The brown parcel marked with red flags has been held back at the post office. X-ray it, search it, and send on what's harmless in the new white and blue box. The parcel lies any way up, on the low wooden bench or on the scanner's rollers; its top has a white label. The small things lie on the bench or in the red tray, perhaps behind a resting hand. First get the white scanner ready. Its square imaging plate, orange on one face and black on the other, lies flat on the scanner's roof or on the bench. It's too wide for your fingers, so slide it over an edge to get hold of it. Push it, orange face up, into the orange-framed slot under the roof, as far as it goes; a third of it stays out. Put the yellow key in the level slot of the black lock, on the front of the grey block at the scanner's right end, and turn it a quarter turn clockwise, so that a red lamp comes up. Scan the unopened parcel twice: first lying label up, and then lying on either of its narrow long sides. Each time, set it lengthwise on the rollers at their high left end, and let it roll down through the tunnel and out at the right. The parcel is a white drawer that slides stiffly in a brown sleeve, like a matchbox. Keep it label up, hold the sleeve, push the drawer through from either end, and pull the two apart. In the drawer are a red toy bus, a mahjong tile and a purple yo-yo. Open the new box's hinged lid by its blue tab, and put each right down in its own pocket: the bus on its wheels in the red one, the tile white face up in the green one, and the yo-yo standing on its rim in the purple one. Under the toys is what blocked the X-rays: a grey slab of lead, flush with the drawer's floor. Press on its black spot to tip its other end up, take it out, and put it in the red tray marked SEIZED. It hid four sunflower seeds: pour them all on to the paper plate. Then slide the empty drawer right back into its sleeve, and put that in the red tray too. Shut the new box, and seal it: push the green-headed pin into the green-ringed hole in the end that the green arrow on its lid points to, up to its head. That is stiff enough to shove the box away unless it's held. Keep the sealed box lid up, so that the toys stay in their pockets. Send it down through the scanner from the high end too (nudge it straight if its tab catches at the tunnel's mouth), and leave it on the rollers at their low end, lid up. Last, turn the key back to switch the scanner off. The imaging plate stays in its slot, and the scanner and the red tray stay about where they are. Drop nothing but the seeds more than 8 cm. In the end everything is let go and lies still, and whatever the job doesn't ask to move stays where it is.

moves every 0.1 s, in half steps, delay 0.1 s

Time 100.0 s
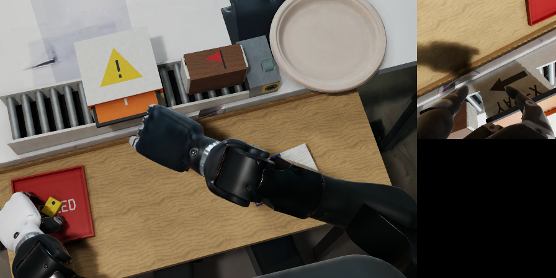C571 R482753332481592535403477510042e567736298 L430793316536586537422505562040e470766239

R544540484525474499500 L499498504502500502460
R544540484525474499500 L498498502502500502460e531494518
R546540484525476497500 L500498502502502502480e537492521
R546540484525476497500e576496496 L505498505502500498480
R544540482525474497500e576488498 L502498502500500500480
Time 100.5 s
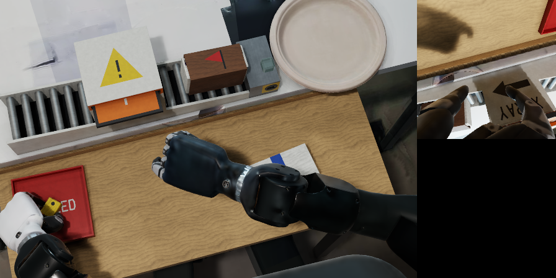C571 R488759328471582550404476483042e581740296 L429793316535586538422504563026e474766241

R547534491527476497500
R546532493527478499505
R543536486527476497505 Le520494514
R543542480525474497500e556484495 L504472501e520492522
R542540482525474497500e551482498 L511440504
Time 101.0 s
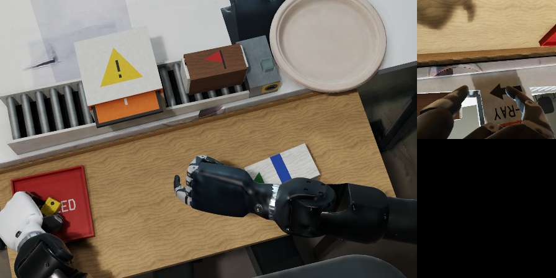C571 R495766322455566560413484453042e596739294 L429793315535586537422505562026e476765243

R533522500515488497500 L507448507
R530518502515490499500 L501476506
R529524489522480500500
R538534485525476499500 L501502496
R541538488523478496500 L501504496
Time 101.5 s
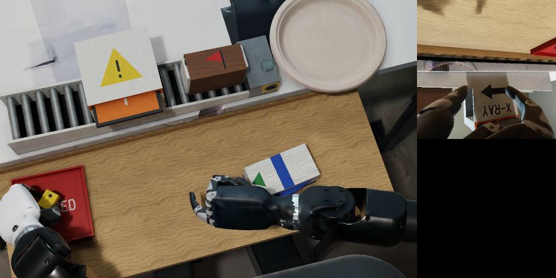C571 R500769320444554563423493437042e603737293 L430785317534585539422503562026e477764246

R529526495515488497500 Le513496507
R523524496513490498500 Le513496507
R520518492514486501500
R522524490513486498500
R519518496509492498500
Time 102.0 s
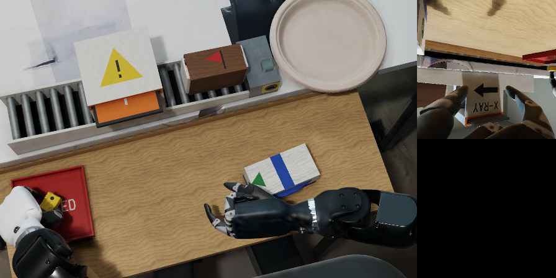C571 R506774317434543562434505425042e607736291 L430786316535586538422504562026e478763246

R515516497509494498500
R513514494508492500500
R514516492508490500500
R515516495508492500500
R513514496506494499500e507514483
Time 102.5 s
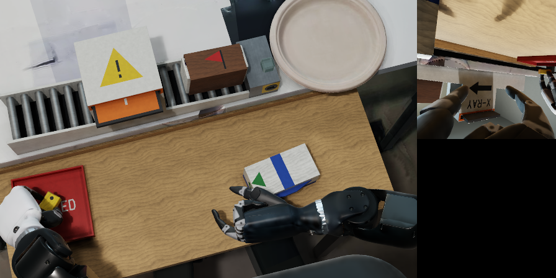C571 R509777316429537560440512421042e609736290 L430786317535586538422504563026e478763246

R509510498e505514485
R505510497
R501510496
R500506498
R502504498
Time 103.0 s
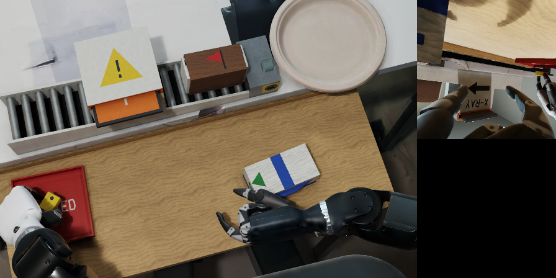C571 R510778315428537559441513420042e610737289 L430786316535586538422504563026e478763246

hold
hold
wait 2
L506504491500516500490
L511506484500534500490
L516508479500540500490
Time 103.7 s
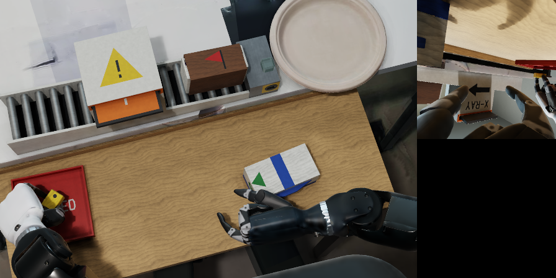C571 R510779315429538559441513420042e610738289 L433785317540585535430503572026e476764245

L519508477498538502490
L533502486498538502490
L540498493498540502490e449508470
L545496499498540502490e441506470
L542500496495540503490
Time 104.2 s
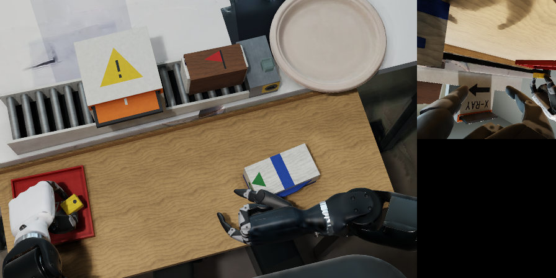C571 R510779315429538559441513420042e610738289 L442785316549585520458502591026e467766239

L547500497498540502490
L553498500498542500490e447496488
L555500502498542500490e439492490
L547504501497542504490
L549504501497540504490
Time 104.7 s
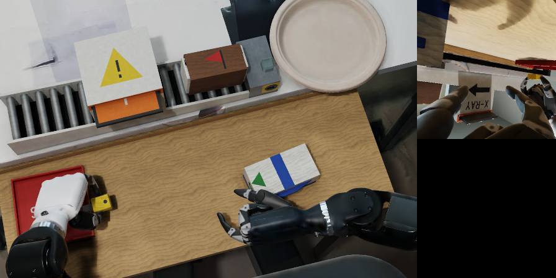C571 R510779315429538559441513420042e610738289 L454784316553585503489503599026e456765237

L556500505498540502490
L558498507500542500490e444480516
L558502505498542500490e436476516
L547508501497540504490
L551506502499540504490
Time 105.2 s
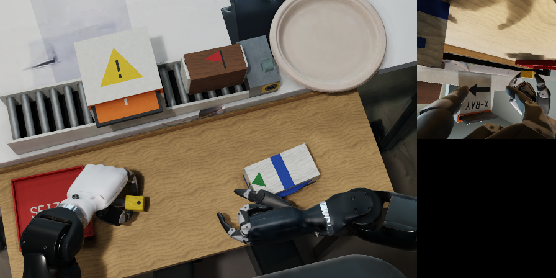C571 R510779315429538559441513420042e610738289 L468785317551585484524504597026e447762240

L558506503500542502490e468474537
L562506504500542500490e463468542
L555510502500542502490
L553510502500540502490
L536506503498524502490
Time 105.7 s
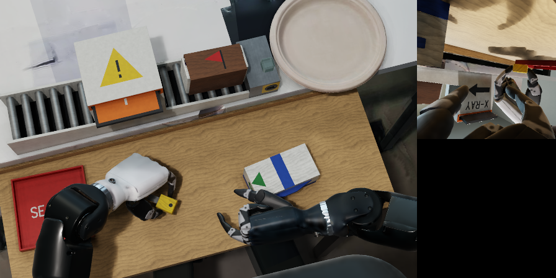C571 R510779315429538559441513420042e610738289 L485787317542584467559502581026e441755250

L524510501499520504490
L526512501500520502490e460454539
L525514497497522504490e461448545
L514512501499518506490
L504514503499510504490
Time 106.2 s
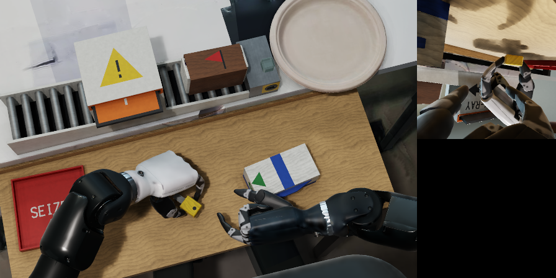C571 R510779315429538559441513420042e610738289 L493789317534585460572503569026e435747258

L502516500e484476517
L496518497
L494518499
L496516499500502502490
L500518498e487478516
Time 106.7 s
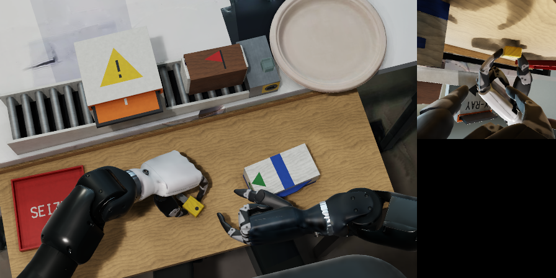C571 R510779315429538559441513420042e610738289 L494792317534585459574503568026e433743262

L498512498e488480512
L490506500
L492502500
L496500501
hold
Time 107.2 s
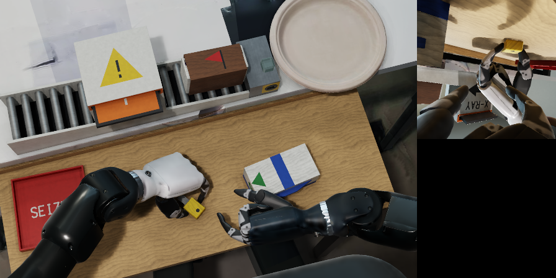C571 R510779315429538559441513420042e610738289 L494794317532585459575503566026e432741263

hold
hold
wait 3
L500500500498500500526
L500500500498500500526
L500500500500500500518
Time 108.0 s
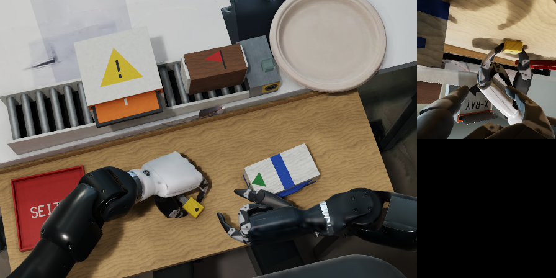C571 R510779315429538559441513420042e610738288 L493794317533585459574504567037e432741263

L502500498500500500506
hold
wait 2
R486514489 L489474496500498498505
R474526479498498502500 L475446493499494496505
R474524479 L474452495501494496500
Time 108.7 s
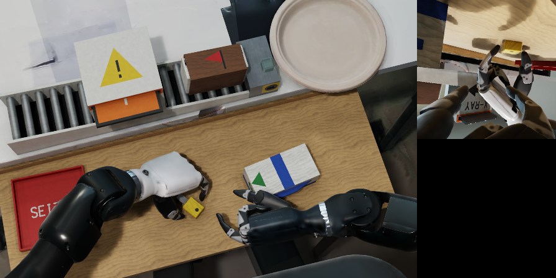C571 R509780315429537559441513421042e609739288 L493791317534584458574504568040e430740263

R467526481496496501500 L471470494498484489508e457478479
R457532481498494502500 L472478486493474482508e454486465
R456542487497494504500e449544480 L462484485491468482510
R459548492497494506500e446548473 L465486483492468478508
R475536491495498503500 L469486482492468476510
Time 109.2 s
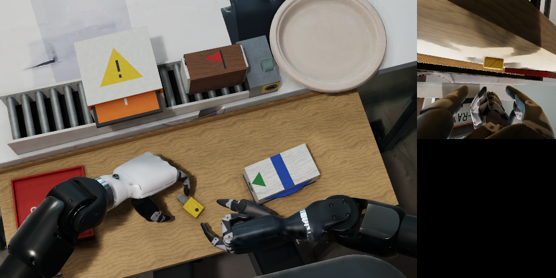C571 R502789313427538556443512419042e601745286 L486783315554576465558497582048e420738254

R484516487 L469488482492466478508
R491500492 L469488482492466478510
R497500495 L469486480492466476508
R496498497e499512485 L469488482490466476510
Re499514484 L469488482490466476508
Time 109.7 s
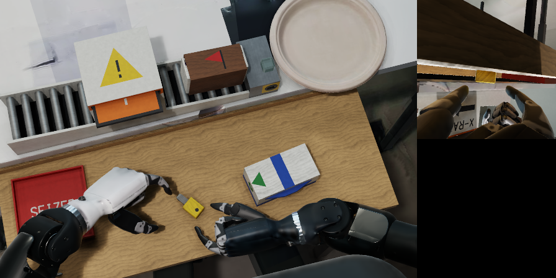C571 R500791312426537556444511418042e597748284 L479778312577561479531494595060e416741239

R499504494 L469488482492468478510
R501506494 L469486480492468478508
L469486480492466478510
L471486480492466476508
L471488480490466476509
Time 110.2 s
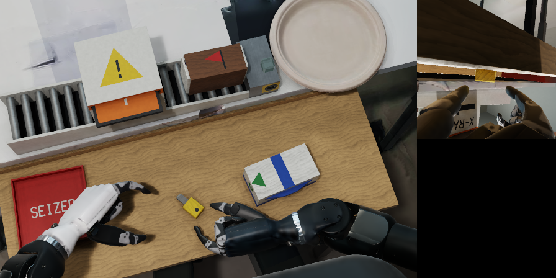C571 R500791312426538555444510418042e597750282 L472774309590543500502497600071e414745225

L471488480490466478507
L471486482492468478509
L471484480492468476507
Re500508490 L471486482492466476506
Re500508490 L473486481492466478500
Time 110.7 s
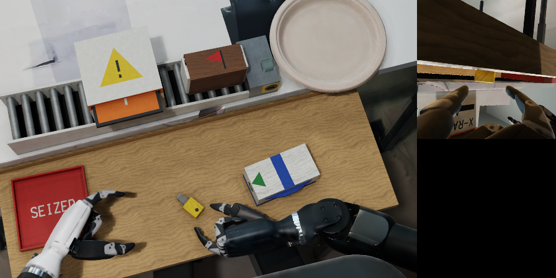C571 R500791312426538556444511418042e597750282 L465770305594525524473506596080e416747212

R499502496 L475486481492468476500e507502452
L475484483492468476500e504496456
L484494487494480489500
L486494487496484489500
L483490491495480485500e496492479
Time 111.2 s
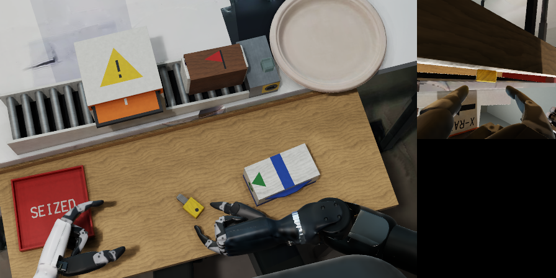C571 R500791312426538556443510418042e597751281 L460767303589512544455517588081e418748203

L483490491494480487500e489486482
L492496490497490495500
L493496493497490493500
L491494492496488491500e487486491
L489492492496486489500e483482493
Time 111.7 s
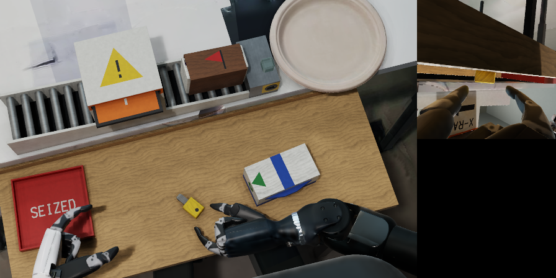C571 R500791312426538556444510418042e597751281 L457765301583505556445525579081e418746200

L489492492498488491500
L493494495499490494500
L497498495e488488500
Le485486503
hold
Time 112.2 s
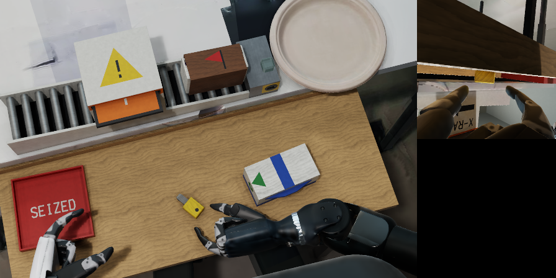C571 R500791312426538555444510418042e597751281 L455765299579503561441529575081e416744198

L500496502
hold
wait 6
R487504514
R476510528500498500500
R468512530
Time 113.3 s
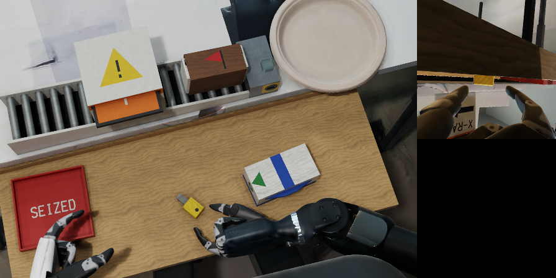C571 R499794313426540554445510417042e595751281 L455764300579503561441529575081e415743198

R462502529
R473496515
R484494507
R495494505502500500460
R499496506502500500460
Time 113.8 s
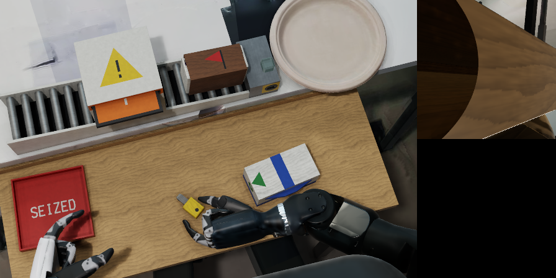C571 R495795316425539554445510417025e588752283 L455764300579503561441529575081e415743198

R499496506500502500481
R499496504500502500481
R501498504500500500481
R502468500
R501438494
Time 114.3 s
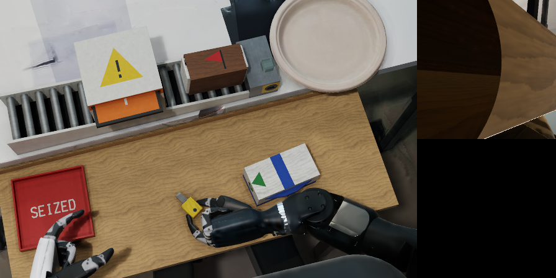C571 R494794316426539554445510417025e589751284 L455764300579503561441529575081e415743198

R505452497
R511482506
R509502508
R505502505
R504502503
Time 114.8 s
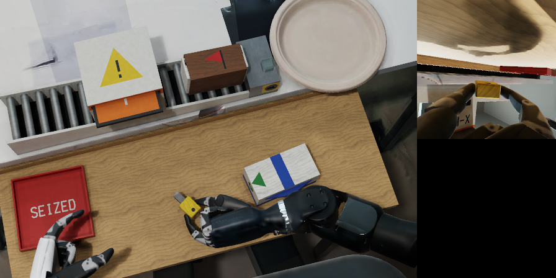C571 R494786315425538554445510417025e592749285 L455764300579503561441529575081e415743198

R504502503
R504502503
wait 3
R511464516500510498490
R521428530501520496490
R536428544502522498490
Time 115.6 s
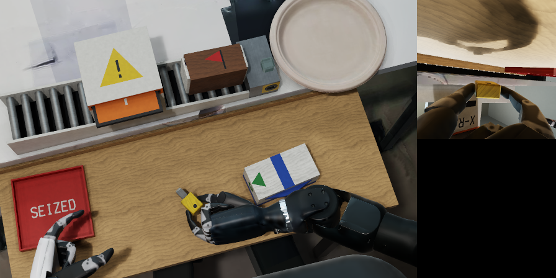C571 R495783317429540558441510420025e594748285 L455764300579503561441529575081e415743198

R550454548502520498490
R551478544503520496490
R552488545502520498490
R554494545500520500490e535484499
R555502543498520498490e533484498
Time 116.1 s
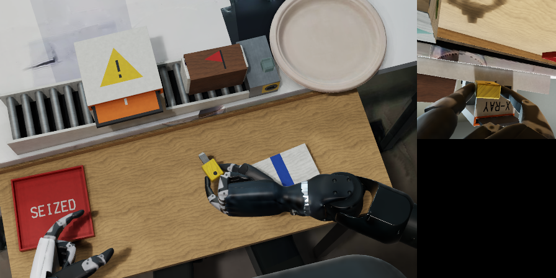C571 R505773329441540570427511432025e603744286 L455764300579503561441529575081e415743198

R558500546500522498490
R558500546500522500490
R555502541500520500490
R557504542500518500490
R561502544500520502490
